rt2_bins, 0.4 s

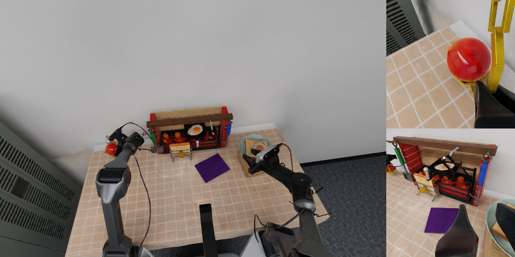R 281 -244 265, 82 46 -33, 48 -87 -1, 42. L 499 385 108, 37 61 -70, 84 -54 -3, 7. Camera -121 14 939, 65 -4 -76, -10 -99 -3

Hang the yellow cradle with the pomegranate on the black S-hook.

0 128 128 128 128 128 128 145 122 120 128 128 128 124 255
